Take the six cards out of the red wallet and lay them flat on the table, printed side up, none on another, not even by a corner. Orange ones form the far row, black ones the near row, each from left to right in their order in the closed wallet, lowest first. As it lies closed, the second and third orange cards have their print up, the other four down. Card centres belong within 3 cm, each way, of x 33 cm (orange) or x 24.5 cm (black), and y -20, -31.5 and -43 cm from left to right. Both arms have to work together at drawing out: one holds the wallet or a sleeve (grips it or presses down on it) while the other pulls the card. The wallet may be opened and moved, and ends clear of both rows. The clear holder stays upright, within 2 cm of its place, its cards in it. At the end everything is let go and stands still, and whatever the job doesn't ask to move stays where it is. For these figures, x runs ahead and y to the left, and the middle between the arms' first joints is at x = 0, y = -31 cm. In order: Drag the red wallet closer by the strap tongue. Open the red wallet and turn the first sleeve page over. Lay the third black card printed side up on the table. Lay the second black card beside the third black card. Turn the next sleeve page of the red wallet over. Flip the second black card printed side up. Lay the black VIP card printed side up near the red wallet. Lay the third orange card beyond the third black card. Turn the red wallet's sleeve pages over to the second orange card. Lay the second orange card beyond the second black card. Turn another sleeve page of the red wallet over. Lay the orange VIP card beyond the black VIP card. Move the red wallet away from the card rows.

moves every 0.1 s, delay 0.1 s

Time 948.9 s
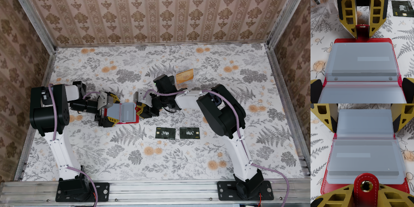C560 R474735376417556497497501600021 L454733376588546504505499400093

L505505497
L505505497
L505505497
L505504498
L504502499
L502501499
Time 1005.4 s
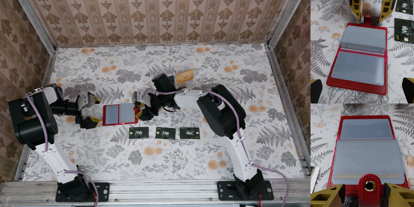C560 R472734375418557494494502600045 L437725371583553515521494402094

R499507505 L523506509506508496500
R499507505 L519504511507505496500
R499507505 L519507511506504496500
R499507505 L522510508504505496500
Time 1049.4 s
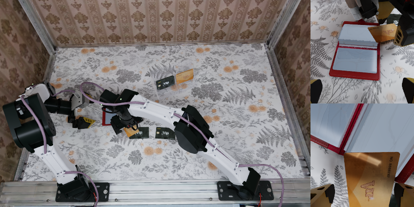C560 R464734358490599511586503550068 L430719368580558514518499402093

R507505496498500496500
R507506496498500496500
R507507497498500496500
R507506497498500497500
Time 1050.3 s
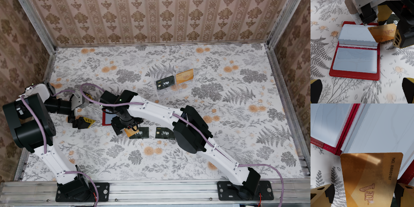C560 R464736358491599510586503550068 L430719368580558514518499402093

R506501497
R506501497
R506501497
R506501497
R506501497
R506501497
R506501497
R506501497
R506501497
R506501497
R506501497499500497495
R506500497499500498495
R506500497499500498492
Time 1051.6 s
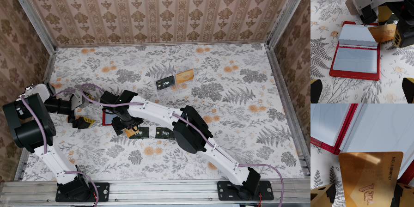C560 R465737357492599510586502550065 L430719368580558514518499402093

R505500497499500498492
R505499498499500498492
R504498498499500498492
R504498498499500499492
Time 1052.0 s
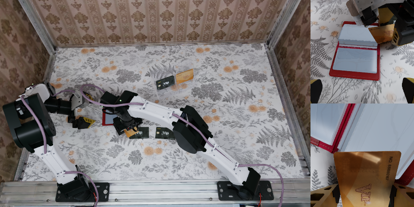C560 R465737357492599509586502550055 L430719368580558514518499402093

R503498499500500499492
R503498499500500499495
R504498499500500499495
R504498499499500498506
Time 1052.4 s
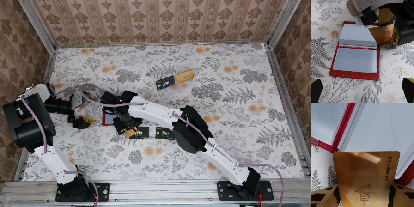C560 R465737357492599509586502550053 L430719368580558514518499402093

R504498498
R504498499
R503498499
R503498499
R503498499
R503498499
R503498499
R503498499
R503498499
R503498499
R502498499
R502498499
R503493500
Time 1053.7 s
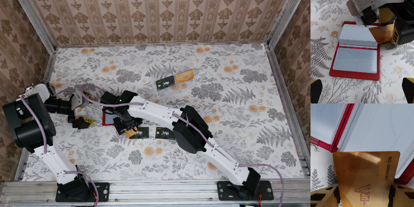C560 R465737357492599509586502550053 L430719368580558514518499402093

R503489499
R504484499
R505482499
R506482499
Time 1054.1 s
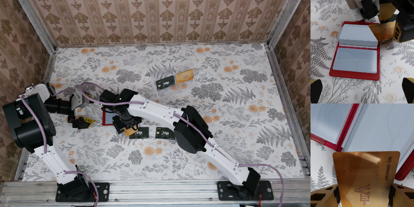C560 R465734357492599510586502550053 L430719368580558514518499402093

R507483498
R507488498
R507496498
R507500498499500497500
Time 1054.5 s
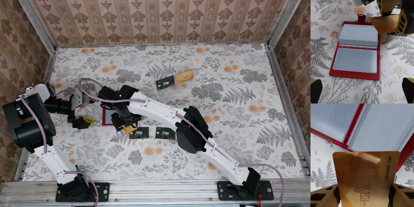C560 R465729357491599510586503550053 L430719368580558514518499402093

R505500499
R504500499
R505500499
R504500499
R504500499
R504500499
R504500499
R504500499
R504500499
R504500499
R504500499
R519496501499495498500
R533492502499490498500
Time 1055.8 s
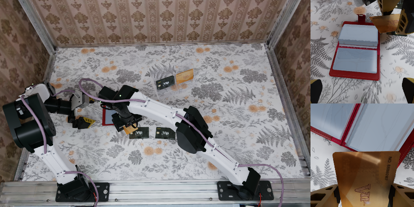C560 R466729357493599509586502551053 L430719368580558514518499402093

R531488502499489499500
R526470512503486506500
R522461517505484510500
R519466512505484509500
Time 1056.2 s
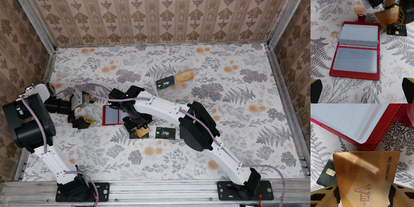C560 R479732355502600503582497557053 L430719368580558514518499402093

R522472513504482508500
R526480515503478506500
R521485513503480505500
R524485516503478506500
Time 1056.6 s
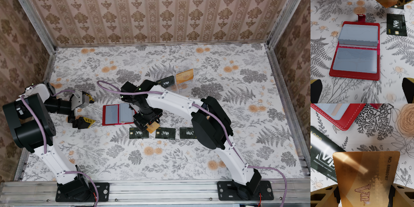C560 R490729358502600501573498569053 L430719368580558514518499402093

R526486516503476506500
R522485513503478506500
R525485516504477506500
R527486517504475506500
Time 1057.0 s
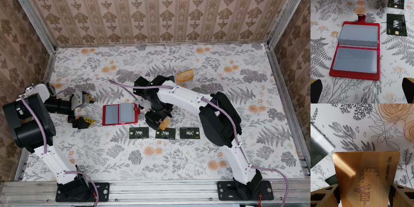C560 R500729361503600499560499580053 L430719368580558514518499402093

R522487513504478506500
R525487516504477506500
R527488517504474506500
R522488514504477505500
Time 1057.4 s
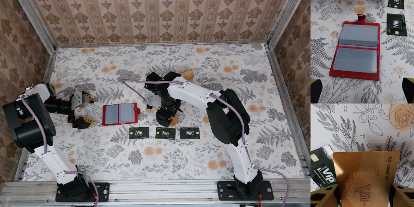C560 R510730364503600497544501590053 L430719368580558514518499402093

R526488516504476505500
R528489516504474505500
R524489513504477504500
R526491514504479504500
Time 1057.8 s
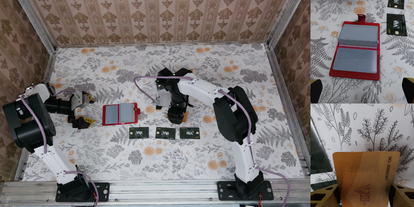C560 R521731368504600496526503596053 L430719368580558514518499402093

R522493513505480504500
R518494510505483503500
R516495512506486503500
R512496512506489502500
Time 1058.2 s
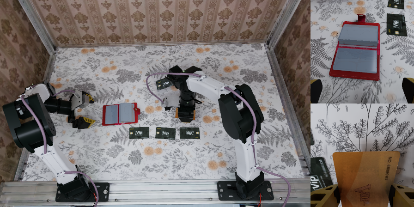C560 R529733370504600494512505599053 L430719368580558514518499402093

R511496512506490502500
R510495511506492502500
R509497510506494501500
R507498508506495501500
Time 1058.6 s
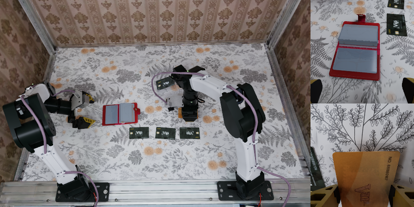C560 R532734371504600494505505600053 L430719368580558514518499402093

R506499508506496501500
R505497508506496501500
R504498508506497501500
R503499508506497501500
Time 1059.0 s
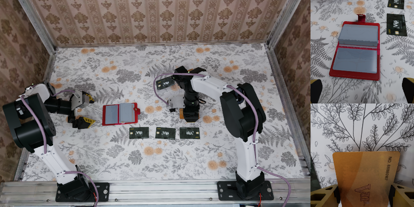C560 R533736372505600495503505600053 L430719368580558514518499402093

R503499507505498501500
R502498507505498501500
R502496507505498501500
R503496506504498501500
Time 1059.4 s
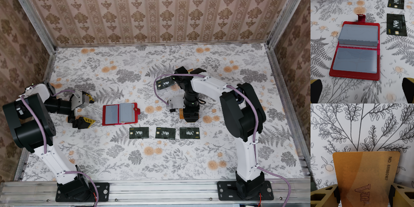C560 R533737372504600496503504600053 L430719368580558514518499402093

R503496505504498501500
R503496505504498501500
R503496505504498501500
R503496505504498501500
R503496505504498501500
R503496505504498501500
R503495505504498501500
R503494505504499501500
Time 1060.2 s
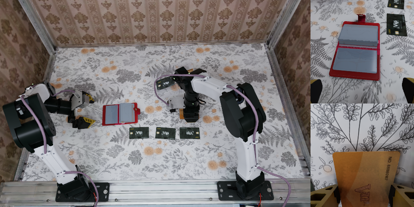C560 R533738372504600496502504600053 L430719368580558514518499402094

R501493505504499501500
R499492504504499501500
R499492504503499501500
R499491503503499501500
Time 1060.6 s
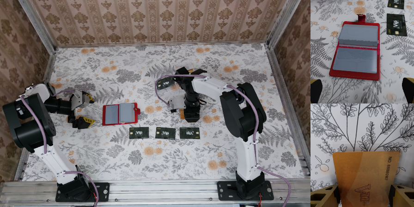C560 R534738373504600497502503600053 L430719368580558514518499402094

R499491503503499501514
R499491503503499501513
R499491503503499501509
R499491503503499501500
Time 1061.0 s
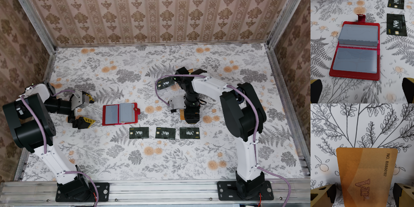C560 R534738373504600497501503600065 L430719368580558514518499402094

R499491503503500501500
R499491503503500501500
R499491503 L501500499
R499491502 L502500499
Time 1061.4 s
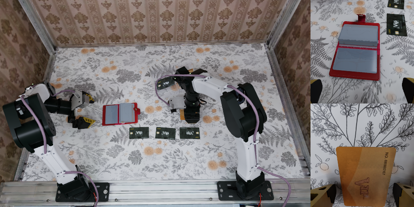C560 R534737373504600498501502600065 L430719368580558514518499402094

R498482502 L505500498495490496500
R498472502 L508499498489480491500
R488466504502499506500 L510498499485471487500
R478462505501499511500 L510496506485466485500
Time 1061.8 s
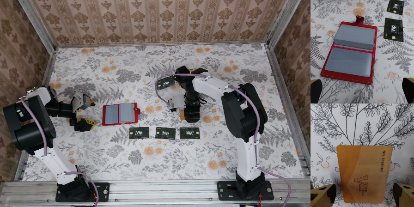C560 R533735374503600499501501600065 L433720365582555516526489404094

R462468505500498521500 L509495510485462484500
R447476504498497529500 L508495513485461483500
R437481504497497536500 L507493516485460483500
R427481510500497540500 L506492519486460482500
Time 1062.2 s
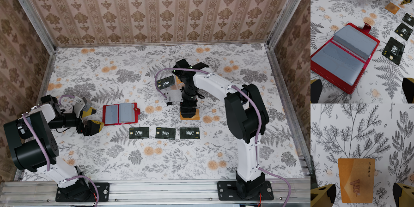C560 R525729375488599499501501600065 L437720362580549535555465424094

R422484514501497543500 L506490520486461482500
R421487513500497544500 L505489521487460482500
R421498506498496545500 L503489521486458483500
R423510499496495544500 L501489522486456484500
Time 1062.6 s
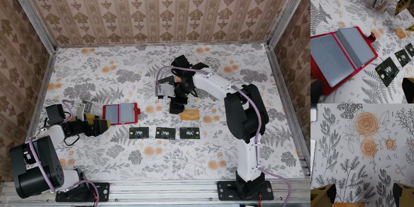C560 R507724379454589501498498600065 L442721360573546551568442455094

R427518494494494541500 L499487523486455485500
R429515496495494540500 L496486524487453485500
R440507499498495531500 L495486523487452485500
R451503500499496522500 L493488520487451485500
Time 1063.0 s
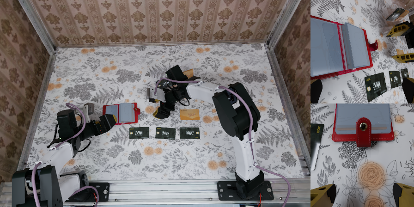C560 R490732377428569496495501600065 L448721359560550563568427493094

R461501501500497515500 L492488519487449485500
R467504499499498511500 L490490517486448484500
R471505499498499508500 L490493514485447484500
R473503499498499507500 L488489515486447484500
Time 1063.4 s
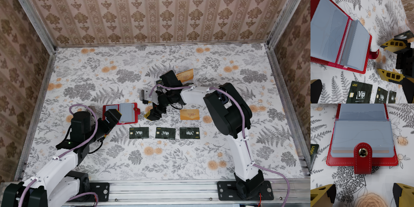C560 R481734377421561495494500600065 L452722358543558569554422532094

R474501500499499506500 L490483518488447484500
R473500502500499506500 L492483518489447484500
R477498503500499505500 L497492519494458489500
R483499504500499505500 L502498519500469494500
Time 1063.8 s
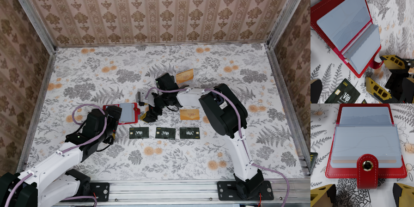C560 R476736376420559494493501600065 L455722358523569568526428564094

R487499504500499504500 L506502522505478497500
R489500505500499504500 L513498525509484498500
R489500504500499504500 L513490531513488497500
R489500504500499504500 L512483536516490495500
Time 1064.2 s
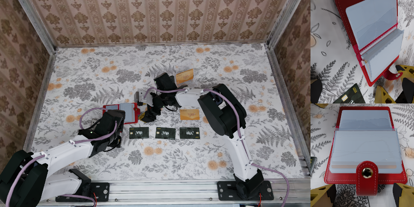C560 R475735376419559494493501600065 L457730357512577562518437575093

R500500500500500500500 L500500500500500500500
L500500500
L496500496
R498500497 L497500500
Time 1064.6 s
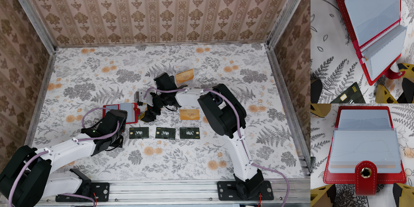C560 R475735376420559495494500600065 L459731357513578561518438576093

R497500497 L497499503
R498500497 L497499503503498501500
R498499498 L497498504503498501500
R496499498 L497493504503498501500
R494499497499499502500 L497488503503498501500
R492499497499498503500 L498482504503498501500
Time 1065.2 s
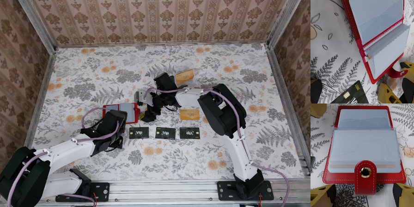C560 R475735376420559495494500600065 L458731356514579559518439577093

R490499498498498504500 L499477508504498501500
R487499497498498504500 L503474517509496499500
R485499497498498505500 L505475524513494498500
R485499498498498505500 L505479528516492497500
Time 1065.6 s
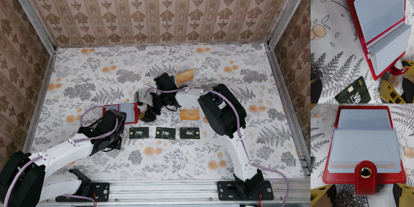C560 R475735376420559495494500600065 L458729354513581557520442579093

R487499499499498505500 L506478534520490497500
R488499501499498505500 L506479533519490497500
R489499501499498505500 L505480534519490497500
R489499501499498505500 L503480533519489496500
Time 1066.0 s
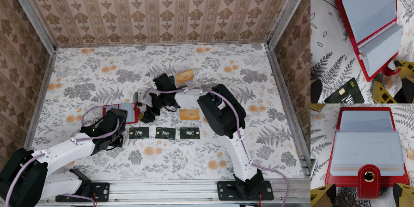C560 R474735376420559494493501600065 L459728357512578561517437576093

R489499501499498505500 L503481531519490497500
R489499501499498505500 L503483529517491497500
R489499501499498505500 L502487527514492498500
R490499500499498504500 L501489524512493498500
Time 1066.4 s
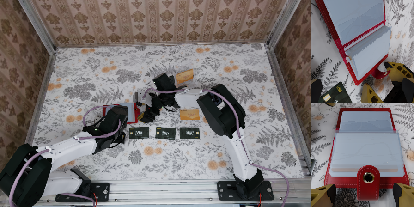C560 R474736376419559494493501600065 L460727361512574567514432572093

R492498500499499503500 L500489524512493498500
R495496500 L500487525512493498500
R497497500 L501487523512493498500
R498498500 L500486522512493498500
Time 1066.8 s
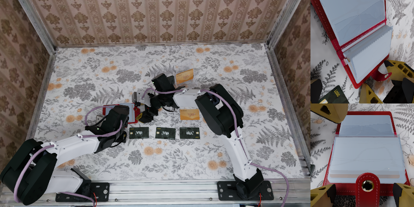C560 R472736376418557492492502600065 L461729362511574567514432572093

R498498500 L499483521512493498500
R498499500 L499483521512493498500
R498499500 L498484520512493498500
L498484520512493498500
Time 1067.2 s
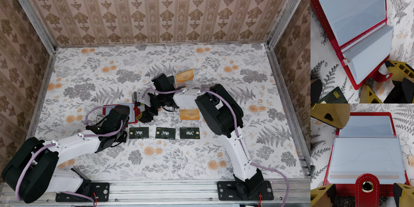C560 R472735376418556493492502600065 L461729363512573567514432572093

L498484520512493498500
L498485519511493498500
L497485519511493499500
L497485518511493499500
